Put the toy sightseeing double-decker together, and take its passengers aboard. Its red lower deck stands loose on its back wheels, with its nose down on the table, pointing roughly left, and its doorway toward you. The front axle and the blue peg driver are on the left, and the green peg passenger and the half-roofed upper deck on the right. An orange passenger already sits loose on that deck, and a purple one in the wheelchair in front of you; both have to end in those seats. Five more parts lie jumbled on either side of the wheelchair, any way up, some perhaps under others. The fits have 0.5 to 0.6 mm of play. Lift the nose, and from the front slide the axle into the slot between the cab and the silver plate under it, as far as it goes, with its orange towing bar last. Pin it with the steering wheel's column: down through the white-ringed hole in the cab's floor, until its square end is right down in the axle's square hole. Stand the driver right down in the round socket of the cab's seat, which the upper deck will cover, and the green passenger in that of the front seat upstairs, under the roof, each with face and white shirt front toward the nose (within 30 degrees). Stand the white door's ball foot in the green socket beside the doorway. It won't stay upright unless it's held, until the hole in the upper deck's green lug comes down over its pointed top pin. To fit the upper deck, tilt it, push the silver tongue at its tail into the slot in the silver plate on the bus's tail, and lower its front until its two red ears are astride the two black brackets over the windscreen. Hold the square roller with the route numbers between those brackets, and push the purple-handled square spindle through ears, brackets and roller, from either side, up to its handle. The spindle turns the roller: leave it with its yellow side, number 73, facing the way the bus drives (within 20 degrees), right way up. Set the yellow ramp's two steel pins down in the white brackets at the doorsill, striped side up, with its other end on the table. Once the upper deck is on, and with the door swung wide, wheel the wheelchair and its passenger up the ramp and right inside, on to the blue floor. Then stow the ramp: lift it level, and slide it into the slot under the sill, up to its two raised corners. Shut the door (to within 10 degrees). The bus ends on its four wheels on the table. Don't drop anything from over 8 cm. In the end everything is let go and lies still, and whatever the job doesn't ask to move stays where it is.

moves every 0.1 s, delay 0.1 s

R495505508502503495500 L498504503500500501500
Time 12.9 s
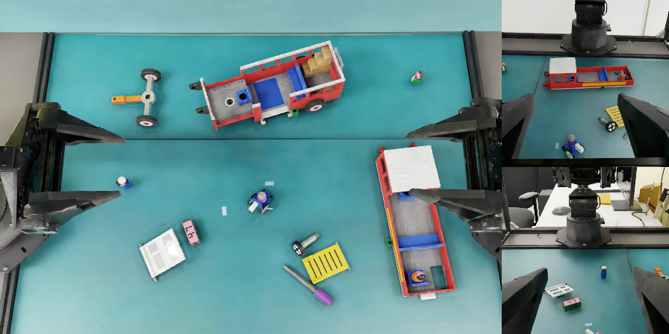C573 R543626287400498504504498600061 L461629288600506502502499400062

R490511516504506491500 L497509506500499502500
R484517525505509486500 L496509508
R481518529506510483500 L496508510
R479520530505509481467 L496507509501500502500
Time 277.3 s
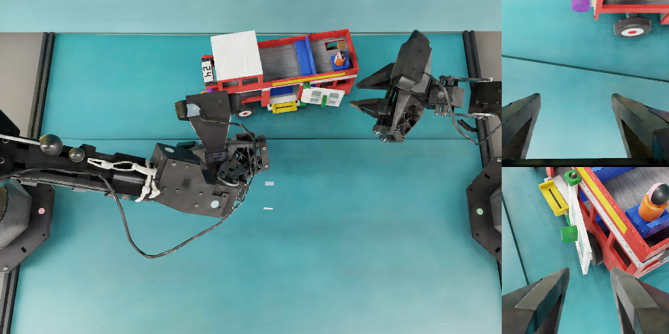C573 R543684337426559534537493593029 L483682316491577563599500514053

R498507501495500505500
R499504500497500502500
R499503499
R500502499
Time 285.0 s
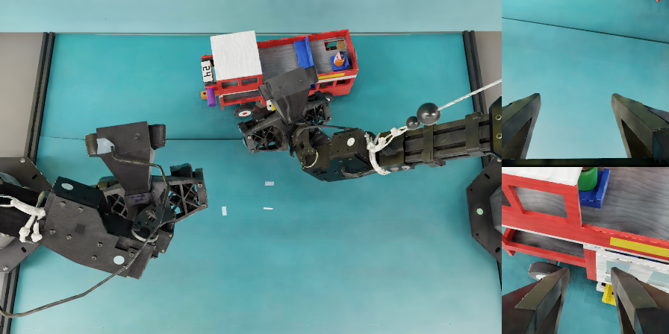C573 R505689338467556576592501540029 L462662297490576564599501515053

hold
hold
hold
R504493490
R507485480500499500500
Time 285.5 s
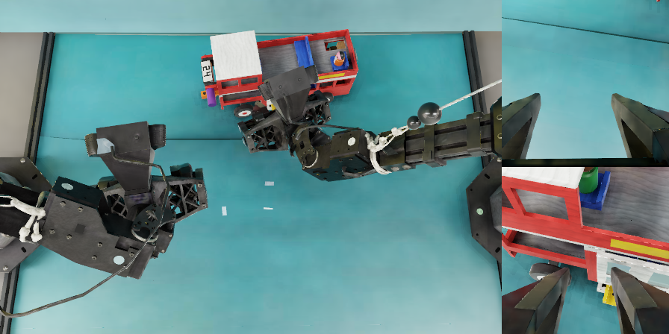C573 R505688338466556576592502540029 L462662297490576564599501515052

R515481471
R520484464
R519489469
R523492472
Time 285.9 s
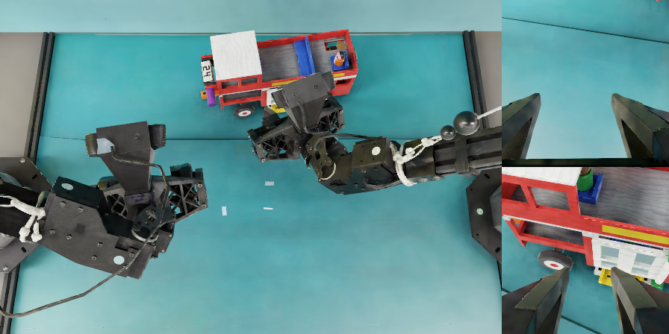C573 R509680330465555576592503540029 L462662297490576564599501515052

R527495476
R527495478
R519499484
R517502487
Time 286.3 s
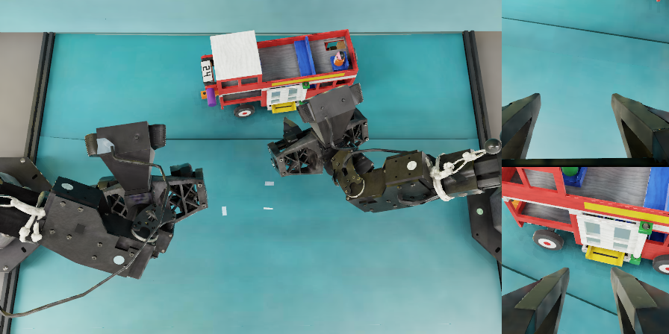C573 R517675324465555576592503540029 L462662297490576564599501515052

R517503488
R516503488
R514504489
R512506491
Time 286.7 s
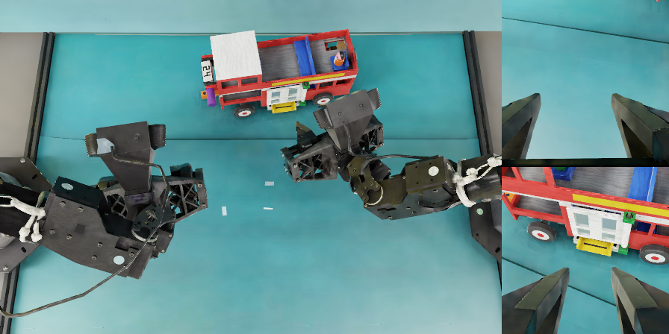C573 R521673321465555576592503540029 L462662297490576564599501515052

R510507492
R510507493
R510506493499500497500
R511506494
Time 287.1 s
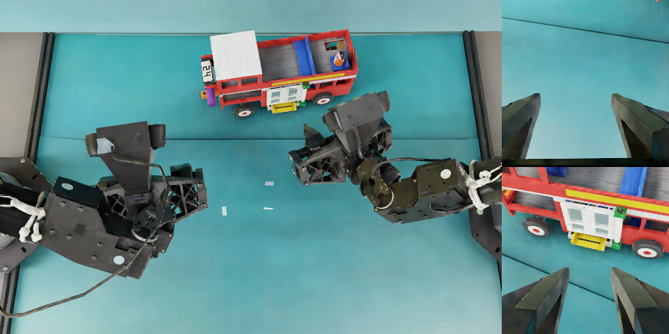C573 R524672320465555576592503540029 L462662297490576564599501515052

R508506494
R506508495
R504509495
R504509495
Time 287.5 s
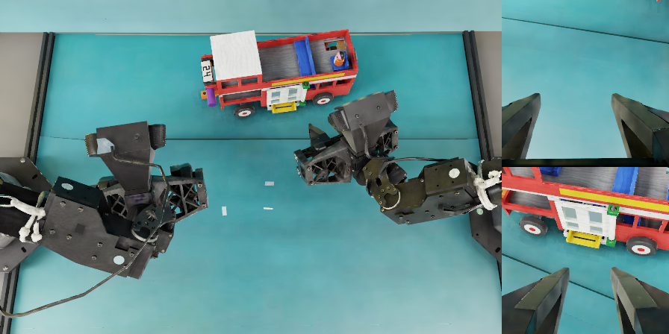C573 R526671319466555576592503539029 L462662297490576564599501515052

R503508496
R503509496
R502508497
R501506498
R501504499
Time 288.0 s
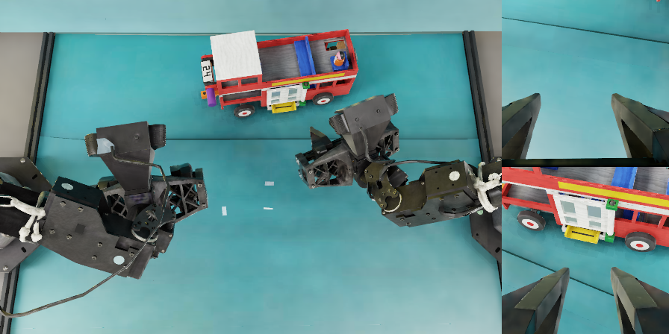C573 R526672318466556576592502540029 L462662297490576564599501515052

R501503499
R500502499
hold
hold
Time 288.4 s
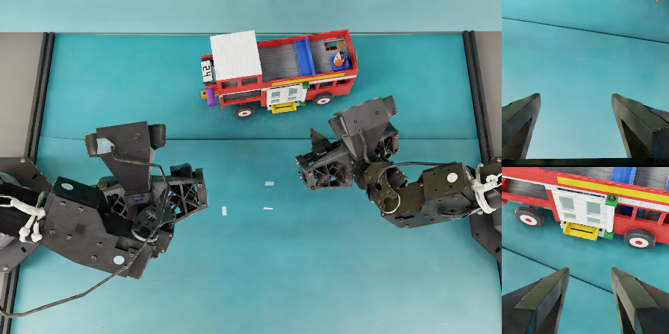C573 R527673318467556575592501540029 L462662297490576564599501515052

hold
hold
hold
hold
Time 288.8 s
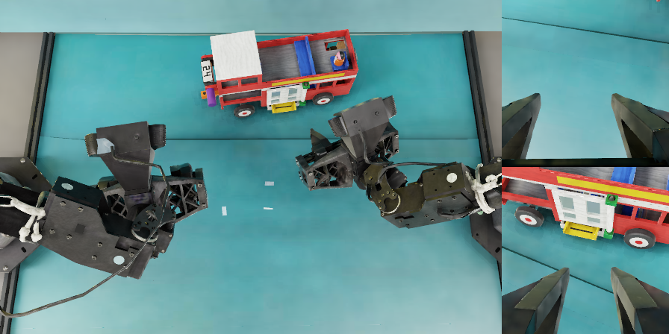C573 R527673318467557575592501540029 L462662297490576564599501515052

hold
hold
hold
hold
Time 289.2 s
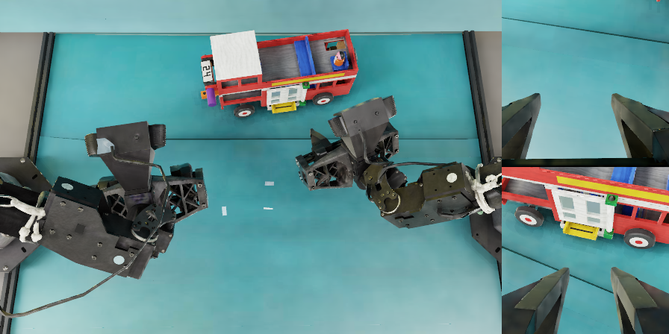C573 R527673318467557575592501540029 L462662297490576564599501515052

hold
hold
hold
hold
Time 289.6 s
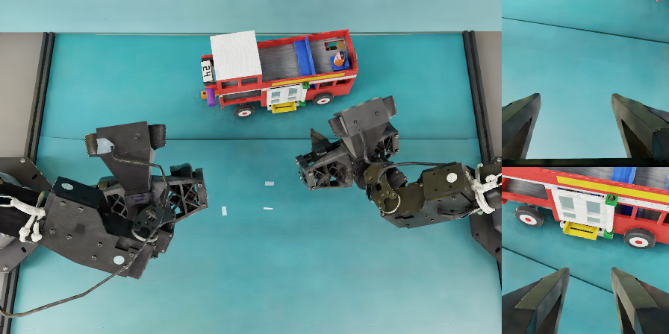C573 R527673318467557575592501540029 L462662297490576564599501515052

done
